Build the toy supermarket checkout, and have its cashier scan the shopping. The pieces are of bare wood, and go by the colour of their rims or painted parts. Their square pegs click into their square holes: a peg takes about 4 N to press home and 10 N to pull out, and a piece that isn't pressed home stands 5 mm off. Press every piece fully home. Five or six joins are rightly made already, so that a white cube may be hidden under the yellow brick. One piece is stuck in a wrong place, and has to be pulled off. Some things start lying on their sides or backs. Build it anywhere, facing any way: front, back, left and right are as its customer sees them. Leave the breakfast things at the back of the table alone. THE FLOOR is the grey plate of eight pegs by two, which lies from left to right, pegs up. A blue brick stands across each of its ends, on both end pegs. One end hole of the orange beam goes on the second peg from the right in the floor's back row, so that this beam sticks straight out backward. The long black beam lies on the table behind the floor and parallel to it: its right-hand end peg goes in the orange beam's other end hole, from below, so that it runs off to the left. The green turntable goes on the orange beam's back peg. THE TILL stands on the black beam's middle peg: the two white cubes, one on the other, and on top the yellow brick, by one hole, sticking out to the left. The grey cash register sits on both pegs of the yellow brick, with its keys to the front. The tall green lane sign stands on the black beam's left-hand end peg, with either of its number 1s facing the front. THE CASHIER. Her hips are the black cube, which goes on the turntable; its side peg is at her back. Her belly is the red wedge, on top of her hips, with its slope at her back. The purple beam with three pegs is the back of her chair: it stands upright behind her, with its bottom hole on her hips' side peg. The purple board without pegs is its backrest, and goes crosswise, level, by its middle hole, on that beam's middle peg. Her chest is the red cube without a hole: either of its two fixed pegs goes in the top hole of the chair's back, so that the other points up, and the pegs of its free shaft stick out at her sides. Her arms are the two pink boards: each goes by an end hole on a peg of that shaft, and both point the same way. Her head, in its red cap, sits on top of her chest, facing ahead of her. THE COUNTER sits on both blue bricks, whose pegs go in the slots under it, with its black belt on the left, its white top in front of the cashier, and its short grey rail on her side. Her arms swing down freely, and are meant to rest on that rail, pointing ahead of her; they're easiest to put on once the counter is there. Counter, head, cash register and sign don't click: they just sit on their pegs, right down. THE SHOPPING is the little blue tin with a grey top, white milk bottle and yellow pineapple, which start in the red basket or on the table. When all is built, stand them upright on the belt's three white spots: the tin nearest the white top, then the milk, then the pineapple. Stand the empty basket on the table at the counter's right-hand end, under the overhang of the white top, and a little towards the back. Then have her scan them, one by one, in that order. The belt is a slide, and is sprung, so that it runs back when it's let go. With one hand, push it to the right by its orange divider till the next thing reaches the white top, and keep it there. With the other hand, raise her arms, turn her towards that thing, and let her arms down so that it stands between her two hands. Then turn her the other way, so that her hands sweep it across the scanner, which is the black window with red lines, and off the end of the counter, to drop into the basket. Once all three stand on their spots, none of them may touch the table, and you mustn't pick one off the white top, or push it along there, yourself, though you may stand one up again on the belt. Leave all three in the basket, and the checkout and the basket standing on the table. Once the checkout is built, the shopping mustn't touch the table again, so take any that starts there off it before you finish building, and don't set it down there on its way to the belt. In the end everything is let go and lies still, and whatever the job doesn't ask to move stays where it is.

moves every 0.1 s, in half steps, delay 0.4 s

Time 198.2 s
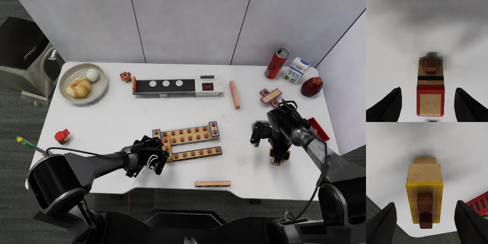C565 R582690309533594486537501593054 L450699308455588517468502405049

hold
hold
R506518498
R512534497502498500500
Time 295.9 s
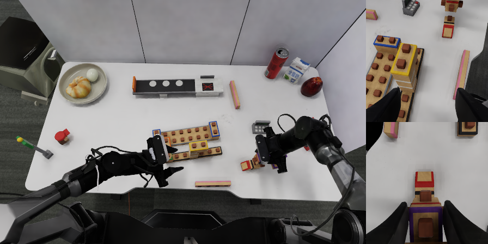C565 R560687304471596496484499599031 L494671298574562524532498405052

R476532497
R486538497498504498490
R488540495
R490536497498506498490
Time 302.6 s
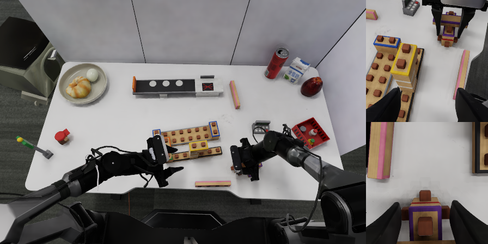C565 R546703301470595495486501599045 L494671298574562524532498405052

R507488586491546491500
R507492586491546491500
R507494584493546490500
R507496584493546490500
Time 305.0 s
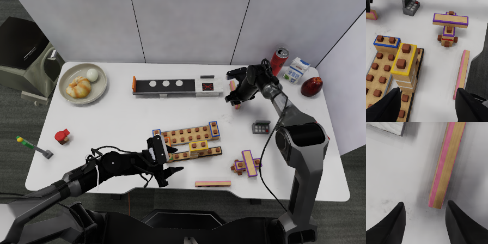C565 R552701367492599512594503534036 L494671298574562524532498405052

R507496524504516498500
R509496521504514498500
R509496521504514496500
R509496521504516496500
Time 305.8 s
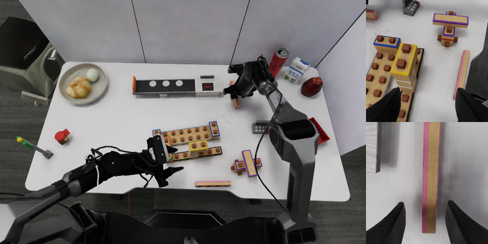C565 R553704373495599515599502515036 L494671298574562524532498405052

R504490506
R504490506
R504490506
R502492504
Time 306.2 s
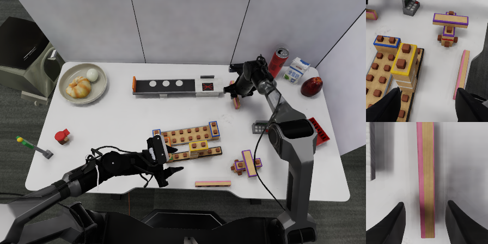C565 R553704374496599515599502511036 L494671298574562524532498405052

R500494502
hold
hold
L512512525502494508500
L523524551505488516500
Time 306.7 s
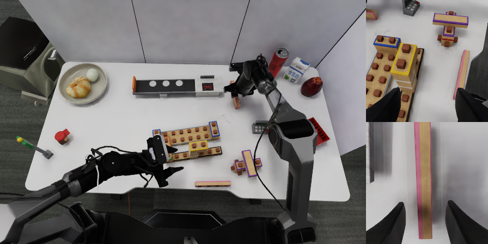C565 R554704375497599516599501511036 L494671298574562524532498405052

L530526566507484520500
L544516569513484515500
L556508569516486507500
L566502568520488503500
L547496547516492499500
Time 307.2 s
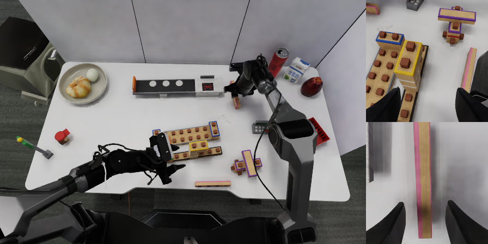C565 R554704375497599516599501511036 L495673300571565525534499406052

L554492537514496495500
L568492534515500491500
L584492537517500487500
L590492527515502483500
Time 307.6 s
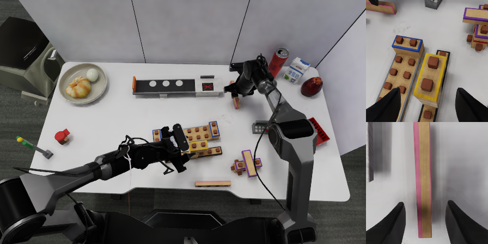C565 R554704375497599516599501511036 L503677311563569534541508409052

L595494514513502483500
L565492508507506484500
L564492506509510483500
L574498494505514480500
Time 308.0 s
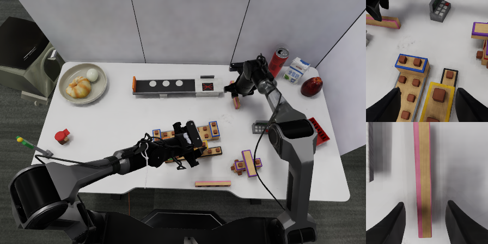C565 R554704375497599516599501511036 L514679317564565540542514410052

L589504481503518478500
L594508470499520476500
L567500478501514482500
L562504470497516484500
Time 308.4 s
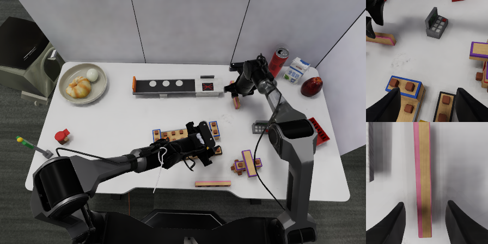C565 R554703375497599516599501511036 L525680318569560541541515410052

L564510460495520484500
L569516452493522482500
L554510459495518486500
L544508463495516486500
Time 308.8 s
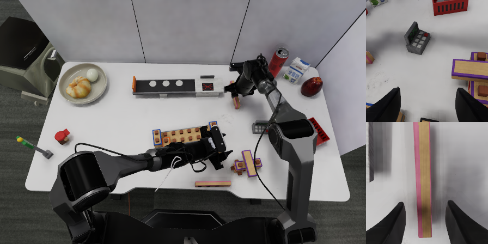C565 R554703375497599516599501511036 L536684315576555535535511407052

L536506466493514488500
L532508466493514490500
L528506468495512490500
L526502472496510492500
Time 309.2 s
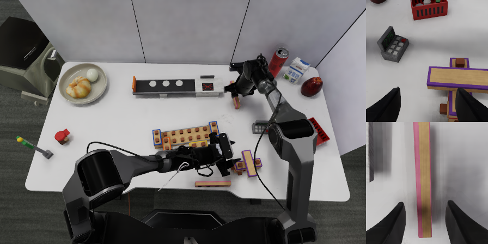C565 R554703375497599516599501511036 L543689309582552526527506404052

L525498476498510492500
L523496479498508492500
L521496479498508492500
L521496479498508492500
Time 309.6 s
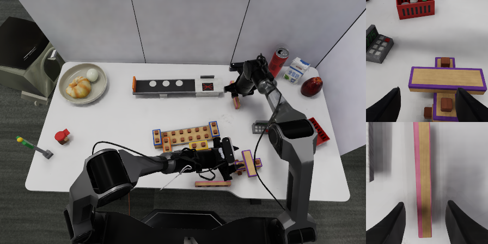C565 R554703375497599516599501511036 L546693305584551519522501402052

L521496479498508492500
L517492483498508492500
L515488487500506492500
L513486491500504494500
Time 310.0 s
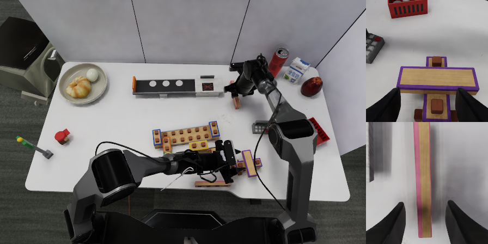C565 R554703375497599516599501511036 L548695303585551516519500402052

L512486493502504494500
L512486493502504494500
L511488491502504494500
L510488493
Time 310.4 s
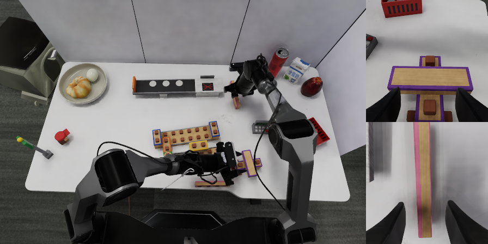C565 R554703375497599516599501511036 L549696302585550514517498402052

L506492496
L502496498
hold
hold
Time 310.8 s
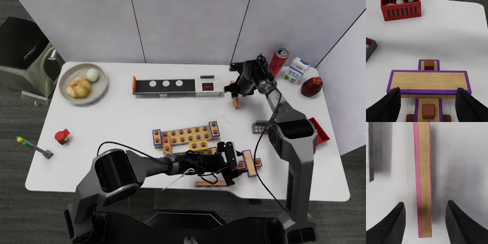C565 R554703375497599516599501511036 L550695301586549513516498401052

hold
L498518504
L498530506
L496538508
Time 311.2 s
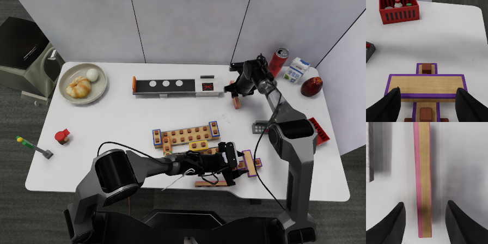C565 R554703375497599516599501511036 L550694301587548513516498401052

L495526510
L493522512
L493520512498494500500
L493524512498494502500
L493526510498494502500
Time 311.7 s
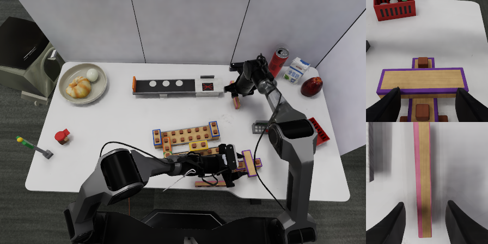C565 R554703375497599516599501511036 L551698300587547511513498401052

L493520510
L493524508
L492524506
L493520508
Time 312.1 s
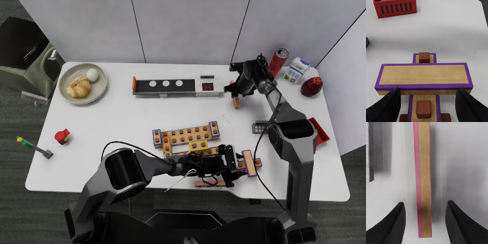C565 R554703375497599516599501511036 L551700300588547512514499401052

L493514508
L492510506
L493506508
L493506508
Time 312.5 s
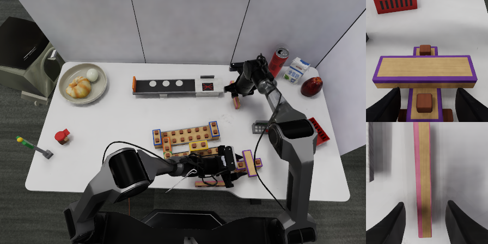C565 R554703375497599516599501511036 L551703301587547512514499401052

L493506508498496502460
L493506508498496502460
L492506506498496502464
L492506504498498502470
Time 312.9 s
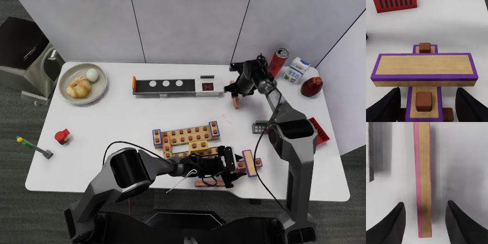C565 R554703375497599516599501511036 L551704301587547512514499401052

L494506504498498502470
L496506502498500502470
L496506502
L496504502
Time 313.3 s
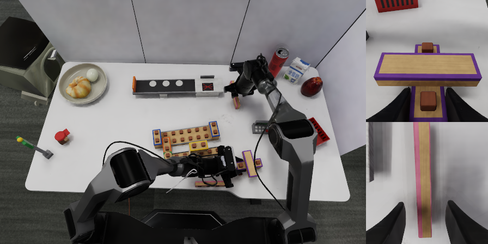C565 R554703375497599516599501511036 L551704301587547513515498401031

L496504500
L496504500
L498504500
L498504500
L498504500
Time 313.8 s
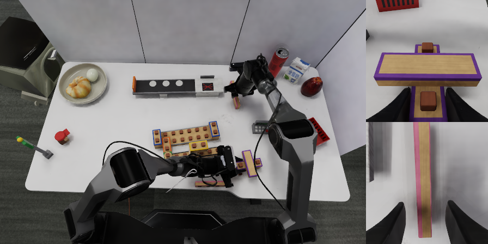C565 R554703375497599516599501511036 L551704301587547512515497401031

L498504500
hold
hold
hold
